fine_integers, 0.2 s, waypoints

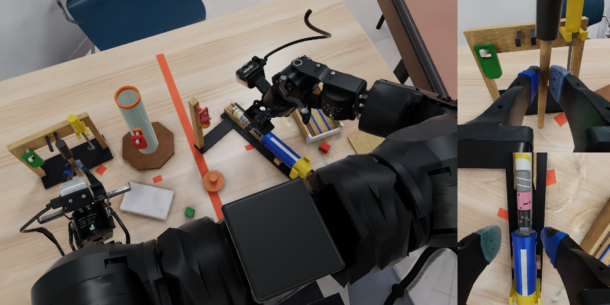R 307 -151 78, 23 13 -96, 38 -92 -4, 38. L 330 232 123, 100 5 1, 5 -99 -9, 9. Camera -46 67 798, 39 -16 -91, -37 -93 0
30681,-15050,7757,-29730,-5782,-3865,3765,32979,23235,12259,-21388,417,-21622,862

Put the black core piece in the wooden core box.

30670,-15065,7754,-29733,-5780,-3856,3732,33560,24030,12120,-21463,-428,-21623,0
